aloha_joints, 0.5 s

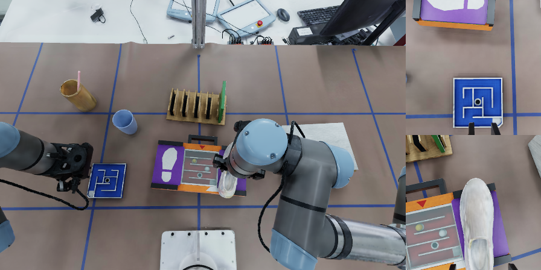R joints 22 -56 120 -113 104 91, 302 -113 195, 1 0 -100, -31 -95 0, 67. L joints -35 -89 -130 -95 -115 25, 310 348 184, -1 -5 -100, -100 2 0, 25. Camera 191 -3 820, 35 -2 -94, -2 -100 2
[-0.606, -1.545, -2.278, -1.656, -2.010, 0.438, 0.28, 0.390, -0.969, 2.103, -1.969, 1.818, 1.583, 0.76]

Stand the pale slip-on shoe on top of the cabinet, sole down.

[-0.606, -1.545, -2.278, -1.656, -2.010, 0.438, 0.28, 0.399, -1.011, 2.022, -1.841, 1.825, 1.582, 1.00]
